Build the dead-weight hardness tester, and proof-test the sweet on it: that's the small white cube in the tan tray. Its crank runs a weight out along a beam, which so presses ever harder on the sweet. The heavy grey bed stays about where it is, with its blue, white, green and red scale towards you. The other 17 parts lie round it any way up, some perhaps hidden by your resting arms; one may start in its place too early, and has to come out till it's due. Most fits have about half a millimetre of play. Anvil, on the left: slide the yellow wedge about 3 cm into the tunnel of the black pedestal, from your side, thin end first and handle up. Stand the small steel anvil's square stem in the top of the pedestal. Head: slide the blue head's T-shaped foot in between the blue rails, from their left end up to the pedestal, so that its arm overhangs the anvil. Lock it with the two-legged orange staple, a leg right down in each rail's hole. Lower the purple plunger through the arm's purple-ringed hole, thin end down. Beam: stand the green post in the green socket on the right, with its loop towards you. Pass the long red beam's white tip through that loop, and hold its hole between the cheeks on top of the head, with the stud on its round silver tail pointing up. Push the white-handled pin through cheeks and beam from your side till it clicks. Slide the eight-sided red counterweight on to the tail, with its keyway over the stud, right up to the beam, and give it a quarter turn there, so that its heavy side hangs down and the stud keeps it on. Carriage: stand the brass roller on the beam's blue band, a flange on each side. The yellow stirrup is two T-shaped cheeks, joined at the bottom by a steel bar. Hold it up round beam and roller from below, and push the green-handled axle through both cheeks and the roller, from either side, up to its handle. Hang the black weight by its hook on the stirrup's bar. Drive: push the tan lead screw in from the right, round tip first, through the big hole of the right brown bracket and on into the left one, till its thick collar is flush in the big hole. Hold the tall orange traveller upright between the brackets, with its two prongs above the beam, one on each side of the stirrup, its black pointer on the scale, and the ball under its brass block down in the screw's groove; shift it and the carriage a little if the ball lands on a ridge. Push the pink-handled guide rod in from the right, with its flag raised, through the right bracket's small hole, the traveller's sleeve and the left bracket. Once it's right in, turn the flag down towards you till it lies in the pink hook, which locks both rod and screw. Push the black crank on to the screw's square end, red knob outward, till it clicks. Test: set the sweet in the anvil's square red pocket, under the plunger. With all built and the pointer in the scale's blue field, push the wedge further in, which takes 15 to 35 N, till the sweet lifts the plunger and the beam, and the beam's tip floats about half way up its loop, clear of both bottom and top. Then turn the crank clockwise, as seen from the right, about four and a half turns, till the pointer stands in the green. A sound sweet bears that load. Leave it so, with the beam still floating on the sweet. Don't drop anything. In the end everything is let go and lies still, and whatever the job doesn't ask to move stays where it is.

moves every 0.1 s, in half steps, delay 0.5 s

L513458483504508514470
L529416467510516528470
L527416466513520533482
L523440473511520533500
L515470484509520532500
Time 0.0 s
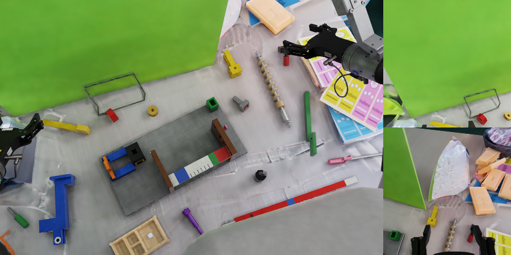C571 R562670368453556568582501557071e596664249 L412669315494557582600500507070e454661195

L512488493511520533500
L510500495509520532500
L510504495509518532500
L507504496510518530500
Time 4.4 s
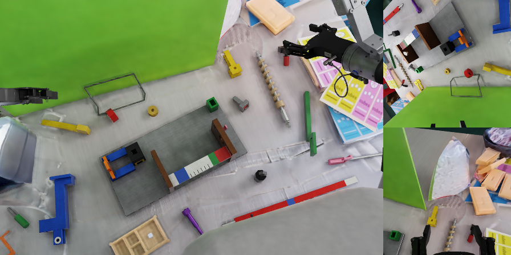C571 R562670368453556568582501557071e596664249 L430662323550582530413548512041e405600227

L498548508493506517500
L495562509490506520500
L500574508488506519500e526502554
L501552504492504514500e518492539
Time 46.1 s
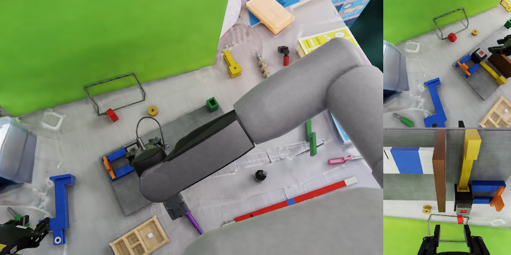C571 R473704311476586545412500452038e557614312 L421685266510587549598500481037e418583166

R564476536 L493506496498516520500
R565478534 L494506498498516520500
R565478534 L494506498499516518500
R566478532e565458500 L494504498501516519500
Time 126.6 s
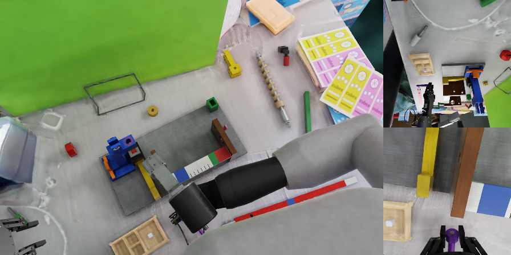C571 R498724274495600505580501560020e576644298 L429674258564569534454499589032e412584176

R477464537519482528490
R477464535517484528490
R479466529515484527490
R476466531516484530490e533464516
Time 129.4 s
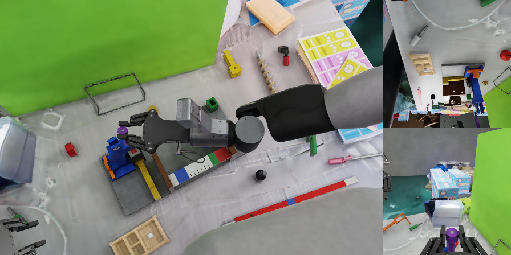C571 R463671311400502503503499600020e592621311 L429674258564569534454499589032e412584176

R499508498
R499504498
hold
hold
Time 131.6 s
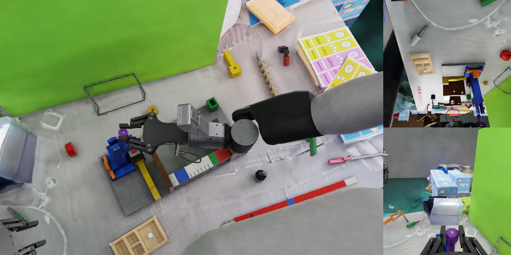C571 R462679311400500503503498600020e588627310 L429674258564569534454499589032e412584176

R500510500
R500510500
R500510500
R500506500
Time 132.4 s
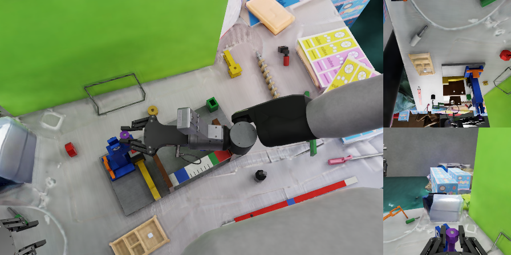C571 R462684311400501502502498600020e586629309 L429674258564569534454499589032e412584176

R499512498
R501510498
R501510498
R500512500
R500514500
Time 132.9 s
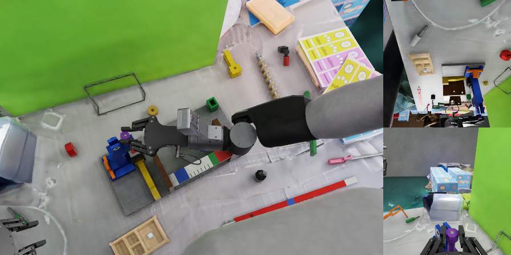C571 R462684311400501503503498600020e586630308 L429674258564569534454499589032e412584176

R500514500
R501514498
R501514498
R500514500
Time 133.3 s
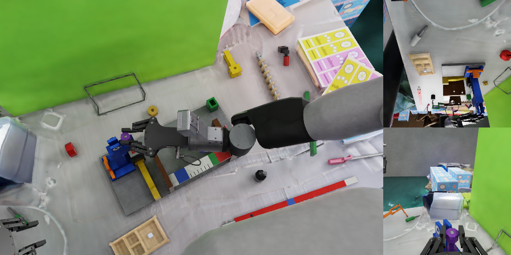C571 R462686311400501502502498600020e585631308 L429674258564569534454499589032e412584176

R500514500
R500514500
R500512500
R500510500
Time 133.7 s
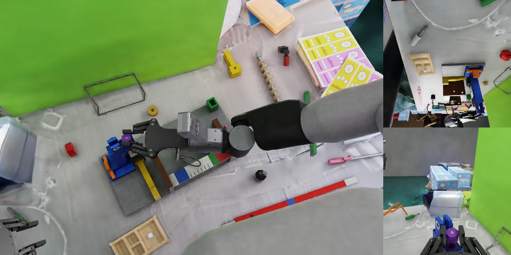C571 R462689311400501503503498600020e584633307 L429674258564569534454499589032e412584176

R500506500
Re506508493
Re507506496
hold
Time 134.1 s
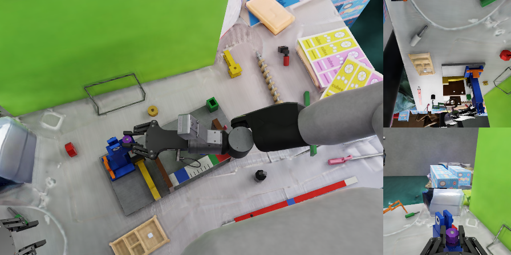C571 R462691311400501502502498600020e583634306 L429674258564569534454499589032e412584176

R501500498
hold
R501500498500498500514
R501500498500498500512
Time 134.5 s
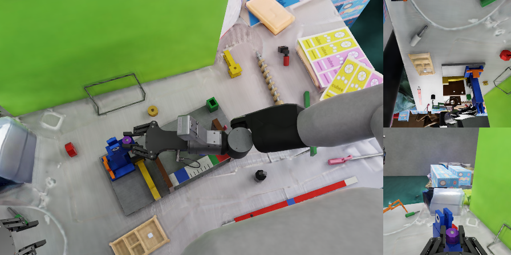C571 R462692311400501502502498600020e583635305 L429674258564569534454499589032e412584176

R500500500500500500509
hold
hold
hold
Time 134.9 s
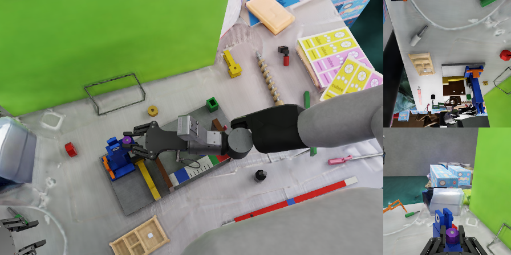C571 R462692311400501502502498600021e583635305 L429674258564569534454499589032e412584176

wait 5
R529500500
R559500499
R547504503
R548506508495510494492
R561506506492516491492
R553508503493512494494
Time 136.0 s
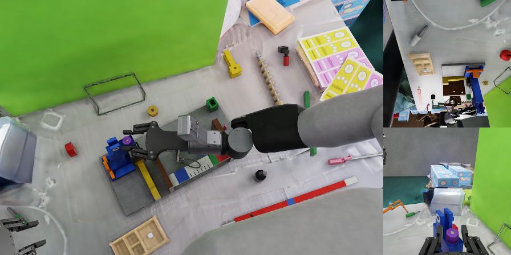C571 R463691310400500502502498600030e585635305 L429674258564569534454499589032e412584176

R553508505490516493500
R563512504485522487500
R556514500489518488500
R556510502488518490500e553488482
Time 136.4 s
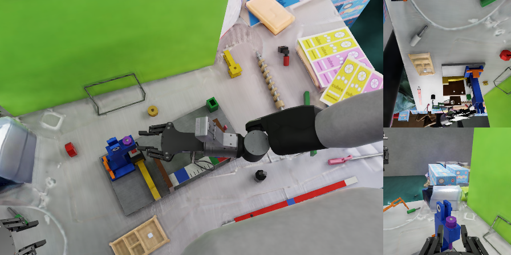C571 R475693311400504508508501600024e593633305 L429674258564569534454499589032e412584176

R567512505485524487500e559486478
R557512504488520490500
R554510501488518490500
R566514503485524487500
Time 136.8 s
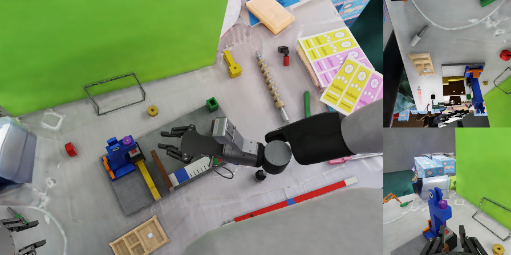C571 R485695312403511520521507598022e604629303 L429674258564569534454499589032e412584176

R558512503486520490500
R556512500486518490500
R567514505486524485500
R556512502489518488500
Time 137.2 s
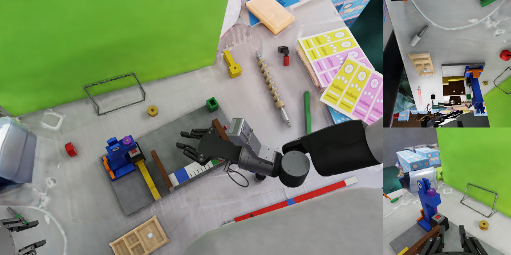C571 R496697313408521533536513592022e613627300 L429674258564569534454499589032e412584176

R554510499488518490500
R567516505485524487500
R556514502486520490500
R556512502488520490500
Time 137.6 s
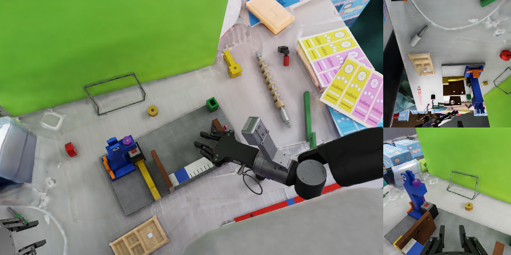C571 R509699315417533545552518583022e620623297 L429674258564569534454499589032e412584176

R568514503485524487500
R556512500489518488500
R554510501489518488500
R566514503485524487500
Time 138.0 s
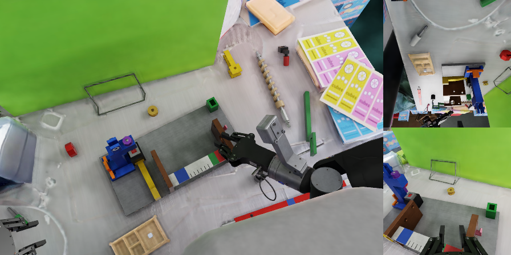C571 R520702315426543553565521573022e626619294 L429674258564569534454499589032e412584176

R555508504488520490500
R555510504488520490500
R567512505485524487500
R553508505490518491500
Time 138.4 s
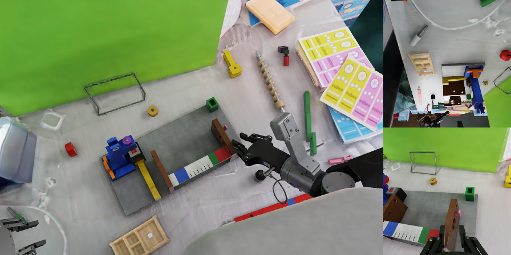C571 R532704316439553558576521561022e631616291 L429674258564569534454499589032e412584176

R552504507490520491500
R565510507487526488500
R550506508490518491500
R552506507490518491500
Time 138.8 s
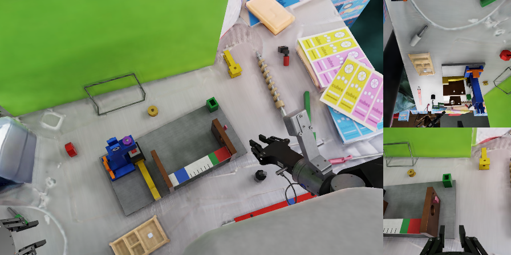C571 R545707316454565561587519545022e634612288 L429674258564569534454499589032e412584176

R566508509487524488500
R552506507491520489500
R549504510493518489500
R553508505488520490500
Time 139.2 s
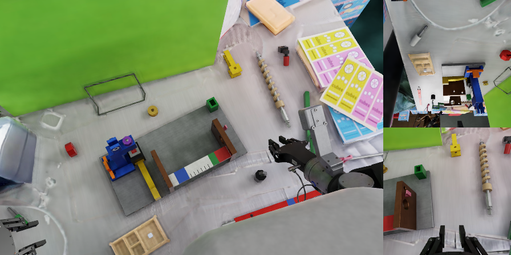C571 R556709317468572561594516531022e637609285 L429674258564569534454499589032e412584176

R552506509490520491500
R529500509495510494500
R523500507497508497500
R528504504495510494500
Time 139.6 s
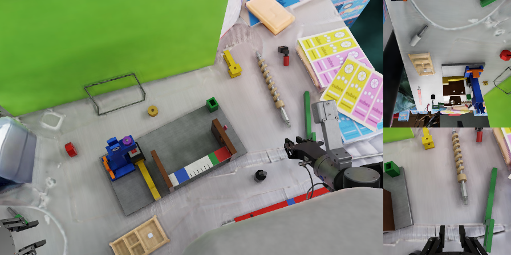C571 R568712318483580558598510515022e639606283 L429674258564569534454499589032e412584176

R527504506495510494500
R523502507497508497500
R521500508497508497500
R517502505497506497500
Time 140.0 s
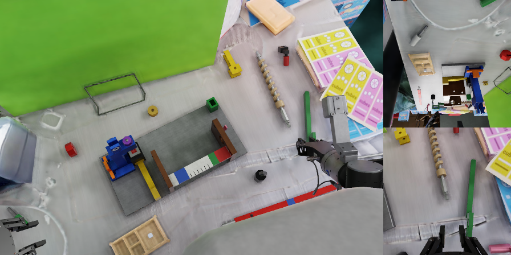C571 R575713318493584554600506505022e640605282 L429674258564569534454499589032e412584176

R515500506499506496500
R517502505499506496500
R513502506499504498500
R511500505
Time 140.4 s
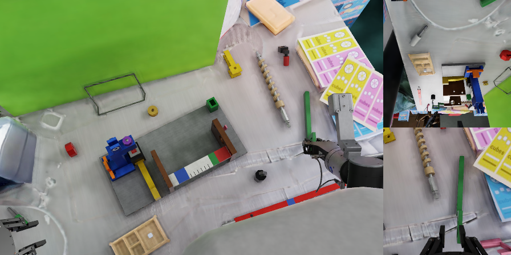C571 R580714318498586551600503499022e640604281 L429674258564569534454499589032e412584176

R507498506
R505500504
R503500503
R503500503
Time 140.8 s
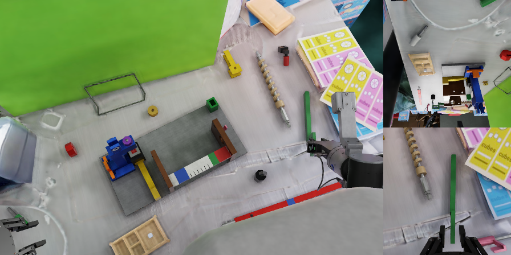C571 R582714318502587550600500496022e641604281 L429674258564569534454499589032e412584176

R503500503
R503500503
hold
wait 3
R499520510499502502500
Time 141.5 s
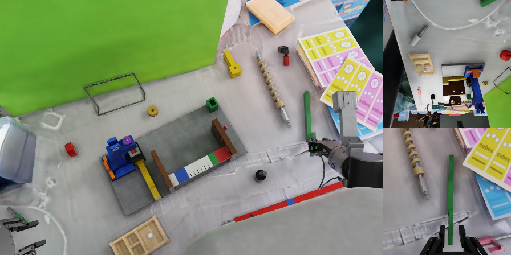C571 R583714319502587550600500496022e640604281 L429674258564569534454499589032e412584176

R498534520
R496536520498500499500
R497520510
R496518507
R498522508
R498520508
R498514506
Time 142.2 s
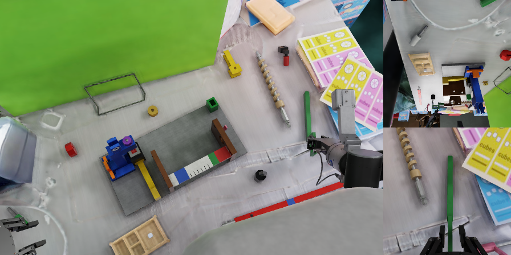C571 R583719322503587550600500494022e639606283 L429674258564569534454499589032e412584176

R497512503
R497512503
R497514503
R498514506
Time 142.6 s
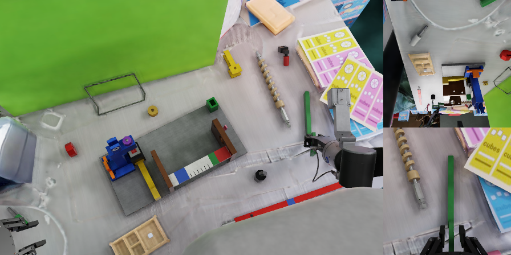C571 R583723324503587550600500494022e637608286 L429674258564569534454499589032e412584176

R499512504
R498506501500500500479
R497504497498500501479
R497502497498500501490
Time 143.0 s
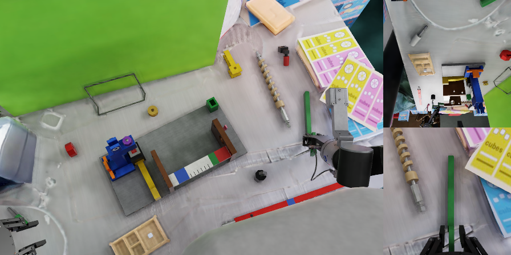C571 R583725326503587550600500494022e636609287 L429674258564569534454499589032e412584176

R499502498500500500494
R499502498500500500494
R499502498500500500494
hold
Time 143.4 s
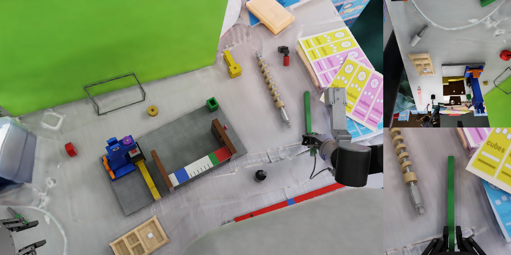C571 R583726326502587549600501494008e635610287 L429674258564569534454499589032e412584176

hold
R499502496
R499502496
hold
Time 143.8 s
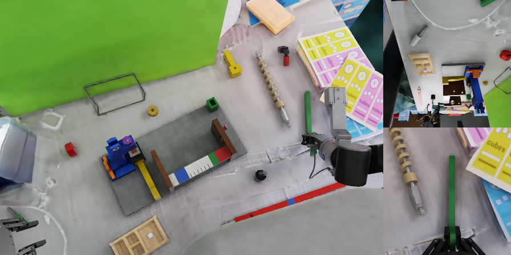C571 R583726327502587549600501493008e636609287 L429674258564569534454499589032e412584176

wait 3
R499476498
R499452498
R501426511503490503494
R506414516507482504494
R516396524513476506494
R517386526514470508494
R523386528514470508494
R523392530516470509494
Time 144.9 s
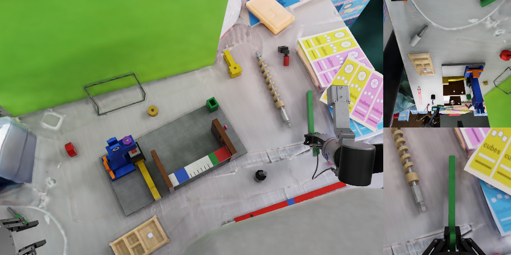C571 R583719326500587549600501498008e640604281 L429674258564569534454499589032e412584176

R519408527517468507494
R516422524515468506494
R508444521515468506494
R508460521515468506494
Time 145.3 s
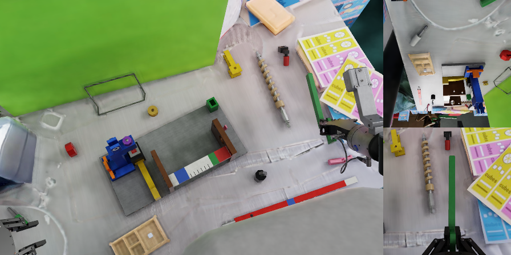C571 R585698329483583553598506521008e648591264 L429674258564569534454499589032e412584176

R501478517512468508494
R499490516513468506494
R494498513513466506494
R492500512512464508494
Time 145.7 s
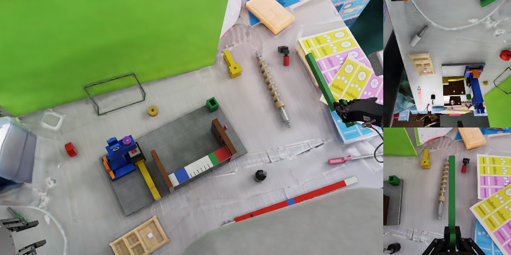C571 R585682333464575555588509546008e650583248 L429674258564569534454499589032e412584176

R492502512512466508494e499508537
R492502512513466506494
R489502509512464503494
R490500514514466502493
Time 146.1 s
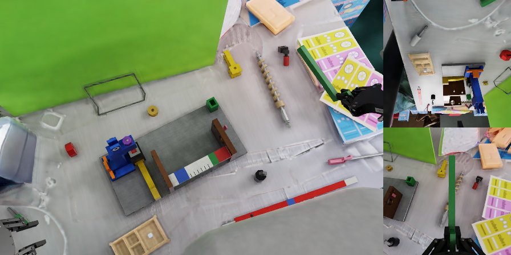C571 R584678336446567550573508568008e650582248 L429674258564569534454499589032e412584176

R489498516515466500494
R487498515515466500494
R486496519517466499494
R487496517516464496494
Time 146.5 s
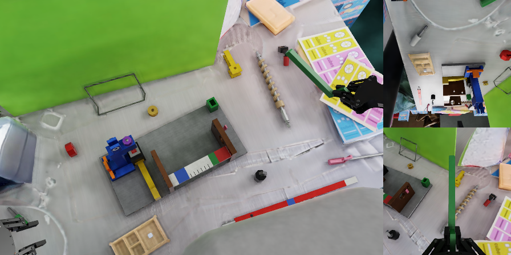C571 R582678337430560539552505585008e649585255 L429674258564569534454499589032e412584176

R487494517516464494494
R486494519519466493494
R486494519518466495494
R484494518516466494494
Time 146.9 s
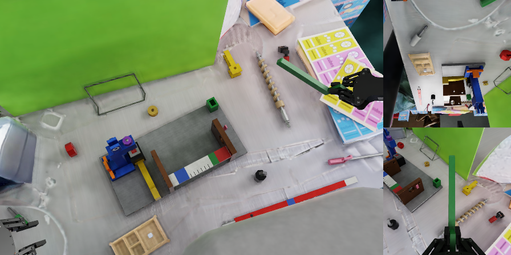C571 R579679339422557526528495596008e648590263 L429674258564569534454499589032e412584176

R484496518517466492494
R484492518518466495494
R484492518518466495494
R484494518519468493494
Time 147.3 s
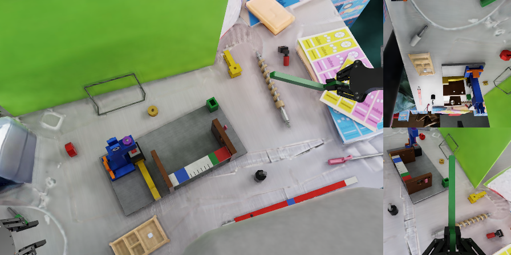C571 R577678340419558511501483599008e646594270 L429674258564569534454499589032e412584176

R478494517521468494494
R477494514521468492494
R475496513522470490494
R473494513524472490494
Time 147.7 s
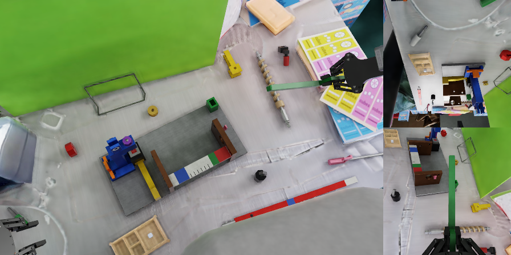C571 R575678343422562498475472593008e643597277 L429674258564569534454499589032e412584176

R470494510524474488494
R467494505526474489494
R465492504528474490494
R465492504527474487494
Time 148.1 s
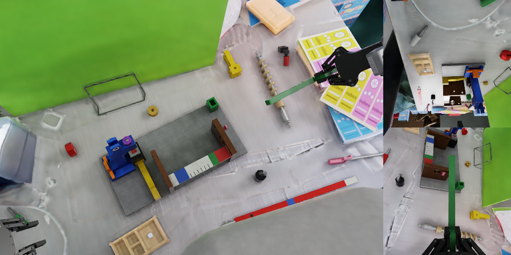C571 R572679344428569490453462579008e640599283 L429674258564569534454499589032e412584176

R463492504527474487494
R463494504528474490494
R466494502526474489494
R466494502527474487494
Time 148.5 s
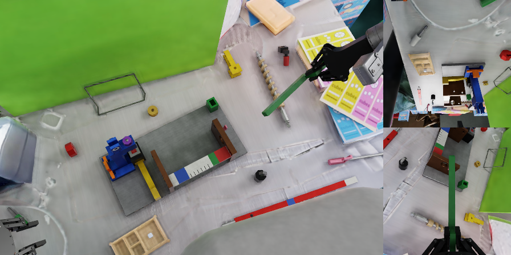C571 R567679346437577490435455561008e639600285 L429674258564569534454499589032e412584176

R463494504527474487494
R464494502526474489494
R464494502528476490494
R464494502529476488494
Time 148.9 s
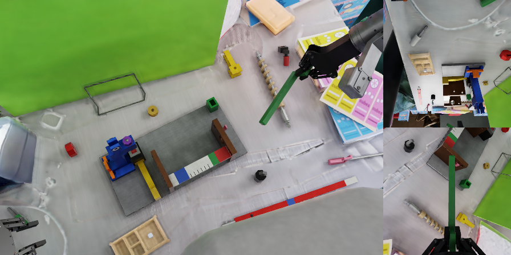C571 R562680346447585495420453538008e638599287 L429674258564569534454499589032e412584176

R465494500528476490494
R462494501528478490494
R466496500530482490494
R465496498533482493494
